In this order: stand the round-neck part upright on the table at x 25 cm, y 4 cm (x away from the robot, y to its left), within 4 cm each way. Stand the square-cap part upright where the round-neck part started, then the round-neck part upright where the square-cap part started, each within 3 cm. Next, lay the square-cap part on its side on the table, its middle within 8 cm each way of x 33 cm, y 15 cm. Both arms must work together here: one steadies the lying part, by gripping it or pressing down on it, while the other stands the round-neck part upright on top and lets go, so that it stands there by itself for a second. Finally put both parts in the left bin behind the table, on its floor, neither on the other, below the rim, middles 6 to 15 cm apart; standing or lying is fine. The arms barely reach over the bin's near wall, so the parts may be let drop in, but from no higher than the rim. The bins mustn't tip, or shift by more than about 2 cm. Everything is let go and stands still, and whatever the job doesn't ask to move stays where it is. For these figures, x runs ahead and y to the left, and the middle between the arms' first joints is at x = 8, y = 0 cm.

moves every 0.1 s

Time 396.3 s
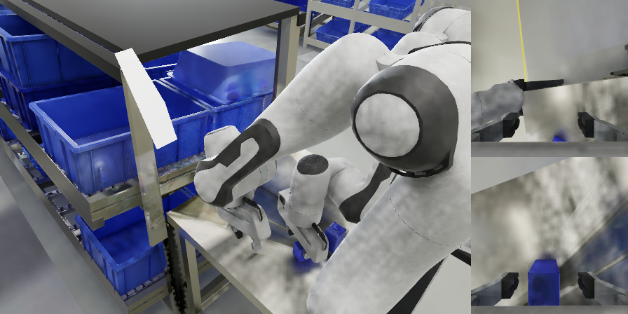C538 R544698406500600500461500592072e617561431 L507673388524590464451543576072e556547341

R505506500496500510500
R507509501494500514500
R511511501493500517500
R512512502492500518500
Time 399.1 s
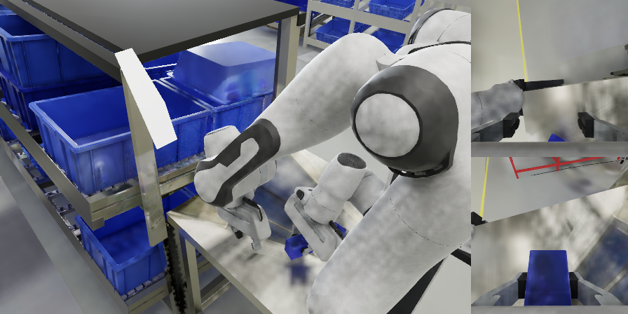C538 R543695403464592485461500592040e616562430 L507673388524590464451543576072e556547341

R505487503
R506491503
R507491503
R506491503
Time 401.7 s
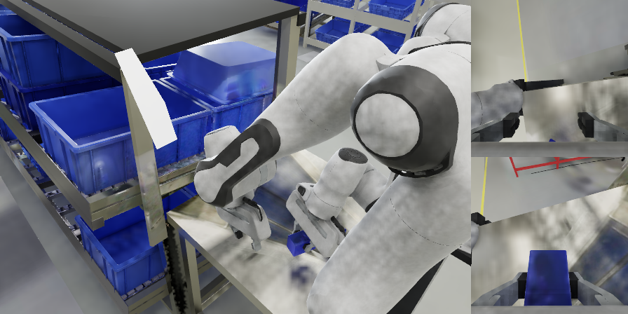C538 R544693403466593485461500592040e619560432 L507673388524590464451543576072e556547341

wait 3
R500500501499503497490
R500500502498505494490
R500500502496509488490
R500500503494511483490
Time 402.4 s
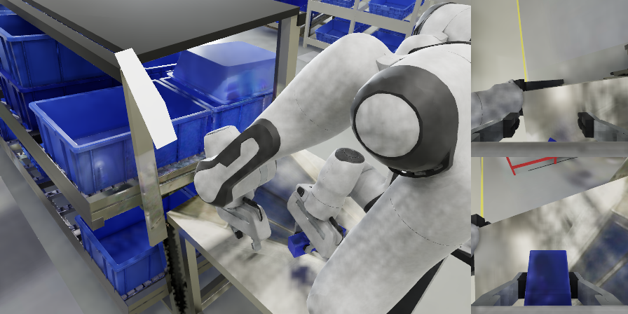C538 R545693403469594485465503593040e619560434 L507673388524590464451543576072e556547341

R499499504493514480490
R498498505492515479490
R499499503492516479490
R500500500491515478490
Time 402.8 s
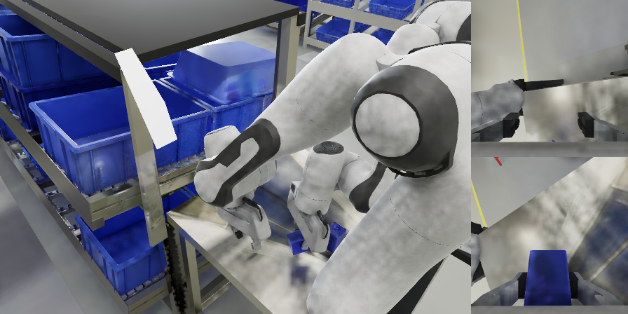C538 R544693405488598482483516597040e619559443 L507673388524590464451543576072e556547341

R501501498491515478490
R501501497490515478490
R501501497490516478490
R501501497489516477490
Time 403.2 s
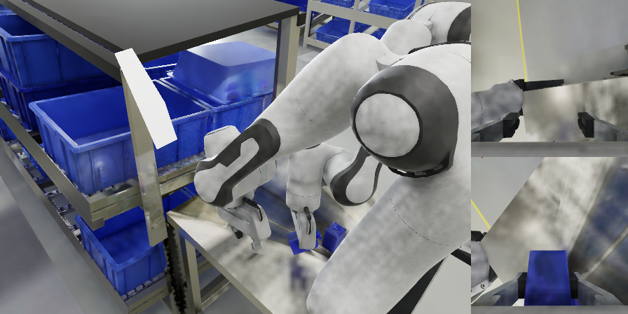C538 R545693406505597475503525597040e617561447 L507673388524590464451543576072e556547341

R501500496489516477490
R500499496489516477490
R500499495489516477490
R500498495489516477490
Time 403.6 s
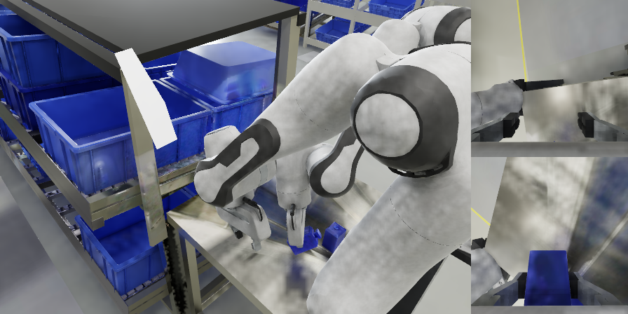C538 R545694406519593467522529593040e614564450 L507673388524590464451543576072e556547341

R499498495488516478490
R499498495488516478490
R499498495488516478490
R499497496488516477490
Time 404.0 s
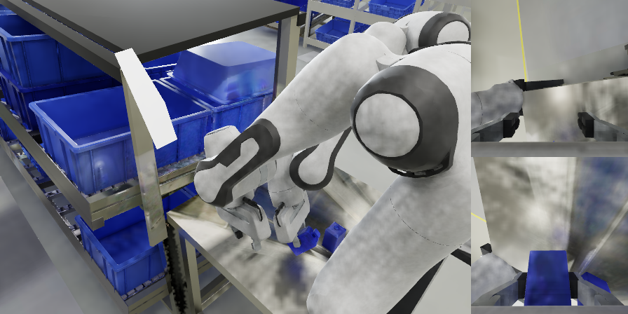C538 R545694406532583454545529584040e610568455 L507673388524590464451543576072e556547341

R499497496488516477490
R498496496488516477490
R497496496488516478490
R497496495488517478490
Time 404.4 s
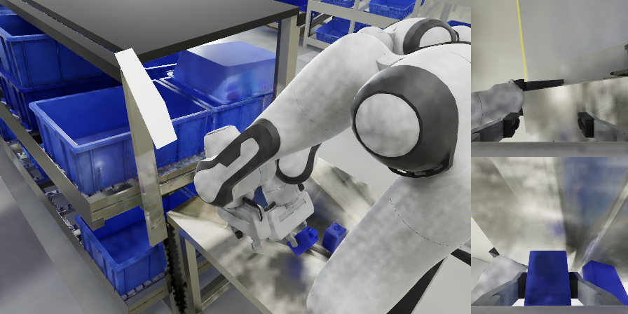C538 R546695406540572444562524575040e607573459 L507673388524590464451543576072e556547341

R497495495488517478490
R497495496488516478490
R497494496487516478490
R497493496487516478490
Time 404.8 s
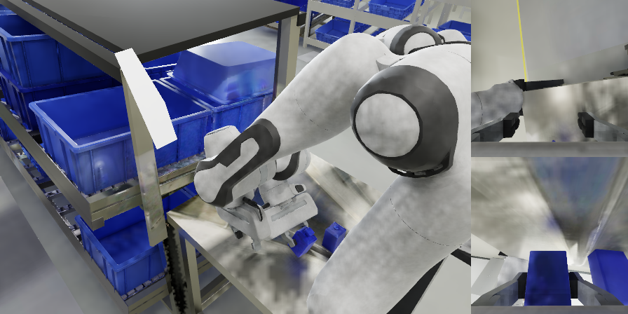C538 R546695406543559431577515562040e603578463 L507673388524590464451543576072e556547341

R496493496487517478490
R496493497488517478490
R496499498490512484490
R496504498492508490490
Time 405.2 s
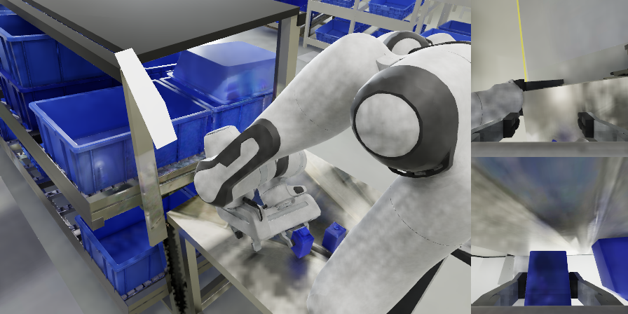C538 R545697406542544420588501547040e601584468 L507673388524590464451543576072e556547341

R495506498493504494490
R495504497494503496490
R495502497494502498490
R496501497495501499490
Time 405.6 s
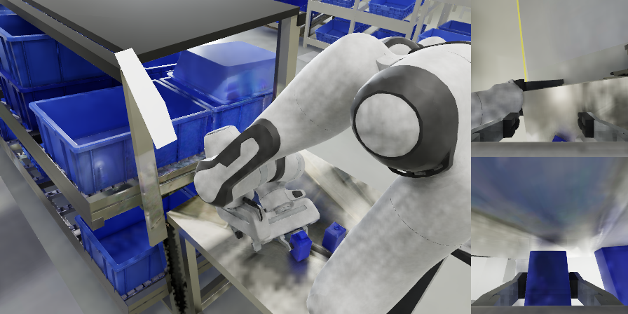C538 R545701406541540418590499545040e599588470 L507673388524590464451543576072e556547341

R496499497495501499490
R497500496496501500490
R497501497496500500490
R497500496496500500490
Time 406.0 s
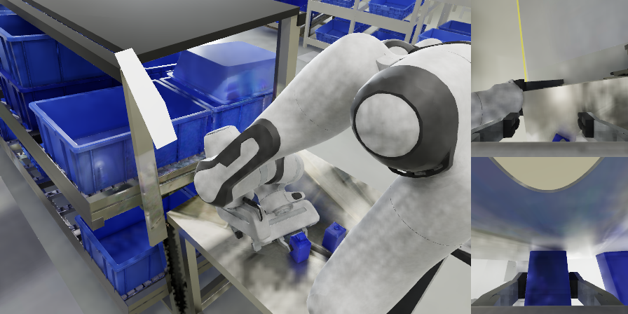C538 R545702406541539418590498544040e598590470 L507673388524590464451543576072e556547341

R497499497496500501490
R497499497497500501490
R497499497497500501490
R497499497497500501490
R497498497497500501490
R498499497497500501490
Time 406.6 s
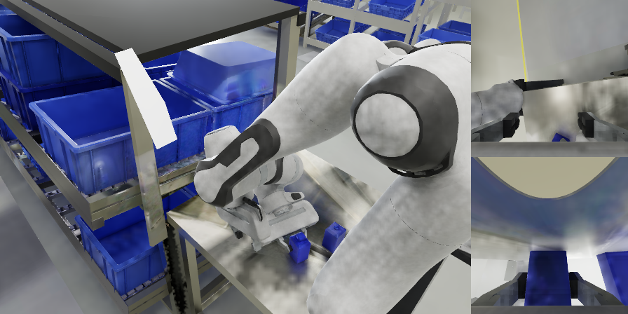C538 R545702406541539418590498544040e598590470 L507673388524590464451543576072e556547341

R498498497497500501533
R499498498498500501533
R500498499499500501532
R501497500499500500513
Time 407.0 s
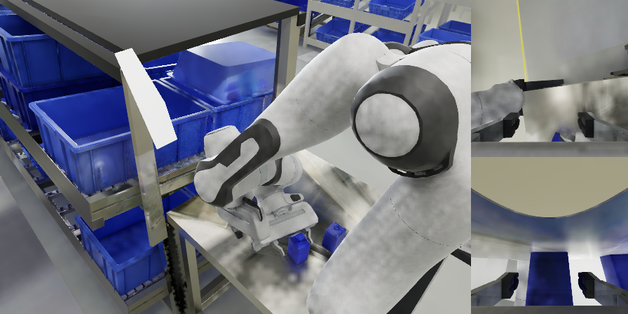C538 R544703405541537417590500544072e597591470 L507673388524590464451543576072e556547341

R501497501
R501497501
R501497501
R501497501
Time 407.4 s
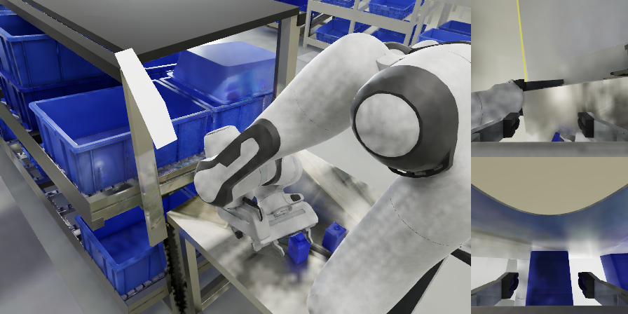C538 R544703405541537416590500544072e597591470 L507673388524590464451543576072e556547341

R501498501
R501498501
R500498501
R500498501
R500498501
R501498501
R501498501
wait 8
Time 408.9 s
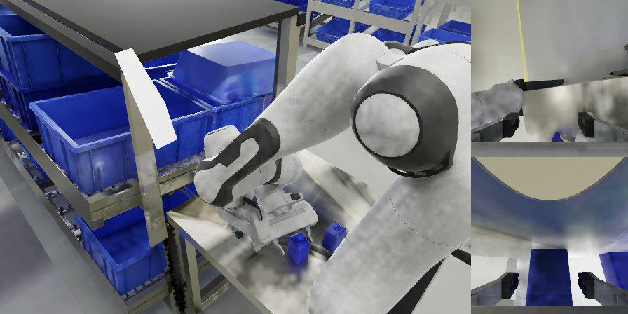C538 R544702405541537416590500544072e597591470 L507673388524590464451543576072e556547341

hold
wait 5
R498494502504500502500
R497487504507500504500
R495475509514500507500
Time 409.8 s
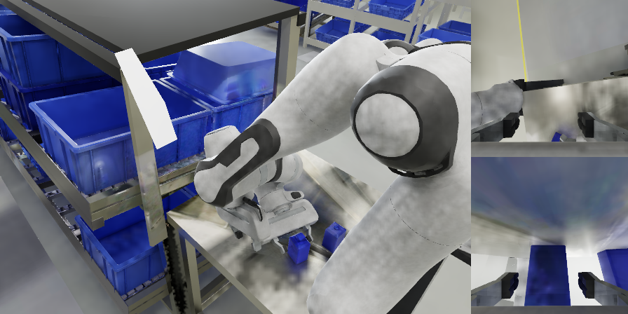C538 R544701406541538417590500544072e598589470 L507673388524590464451543576072e556547341

R494464512520501510500
R495457514525500511500
R497454515528500512500
R506462513529497513500
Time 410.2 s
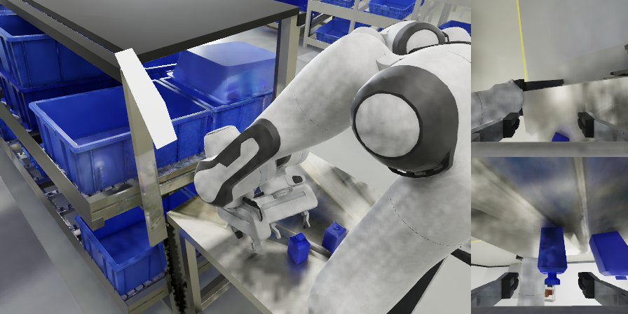C538 R541688410534557426590501543072e607574463 L507673388524590464451543576072e556547341

R514471511529495514500
R525484507528493515500
R532493505527492515500
R538499504527490516500
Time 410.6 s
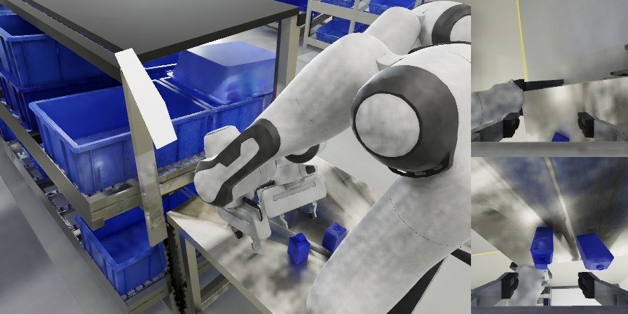C538 R546683412528578444588503548072e619561453 L507673388524590464451543576072e556547341

R540502503526489516500
R540502502526489516500
R540500502525489516500
R538499502525489517500
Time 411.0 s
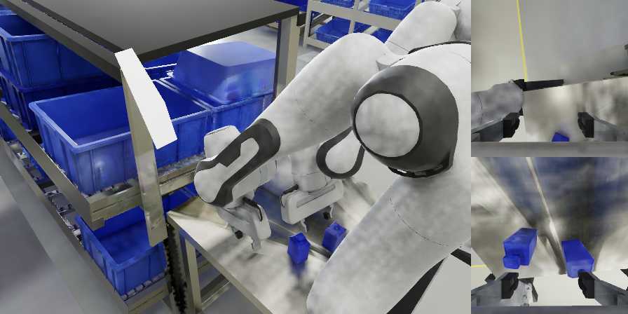C538 R556684412522590463583503556072e628554445 L507673388524590464451543576072e556547341

R535498501523490516500
R527497501519492513500
R522496500516493511500
R516496500513494510500
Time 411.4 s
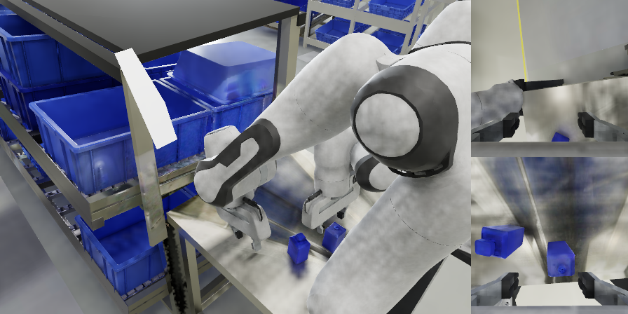C538 R567685413513597482578501562072e639550438 L507673388524590464451543576072e556547341

R512497499511494510500
R510497497510494509500
R508497496509495508500
R504497495506496506500
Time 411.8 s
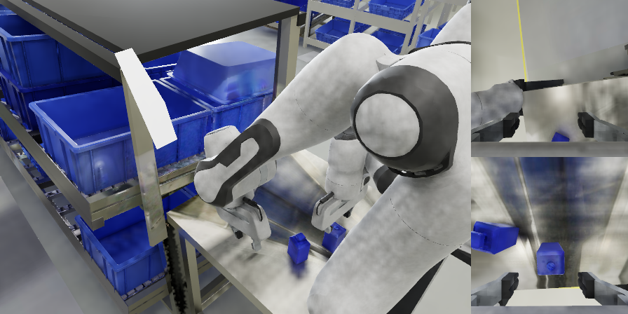C538 R571685414507599492576500565072e644549435 L507673388524590464451543576072e556547341

R503497494506496506500
R502497494506496506500
R503497493506496506500
R502497493505496505500
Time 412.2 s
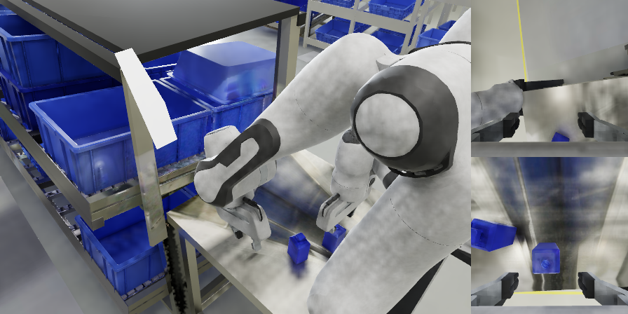C538 R574685414504600497574499567072e647548433 L507673388524590464451543576072e556547341

R500497493504497505500
R497497493503497504500
R496497493502497503500
R495497492501498503500
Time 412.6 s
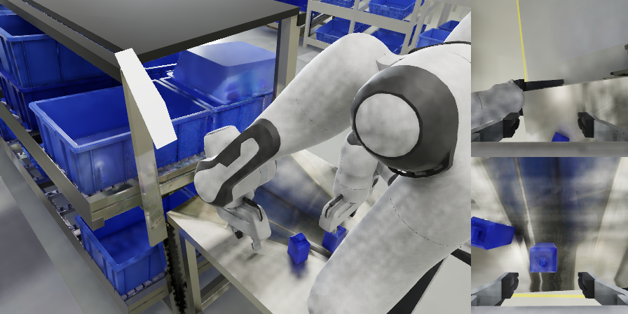C538 R575685415503600499574498568072e648548433 L507673388524590464451543576072e556547341

R495497492501498503500
R496498492500498502500
R497498494
R497499497
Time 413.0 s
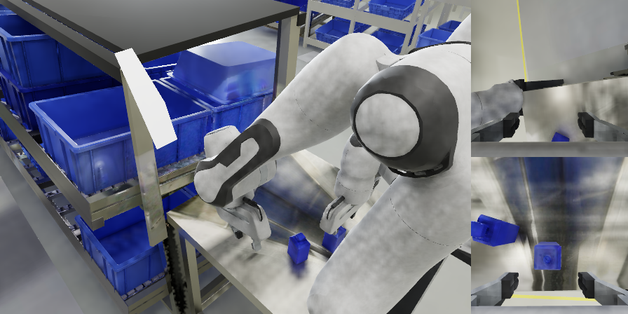C538 R574684413501600500572500569072e649548432 L507673388524590464451543576072e556547341

R497499499
R497500500
R498500500
hold
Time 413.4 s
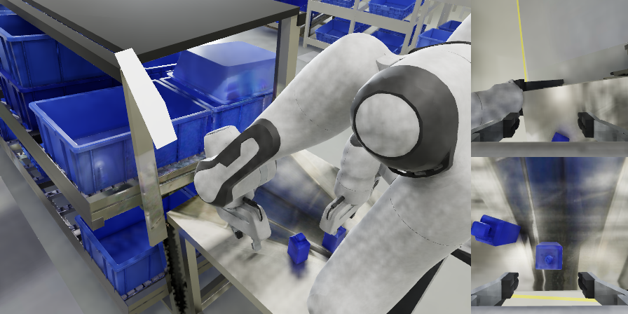C538 R574684412500600500572500569072e648548433 L507673388524590464451543576072e556547341

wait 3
R499509502
R497517503
R496529504500501500500
R495538504
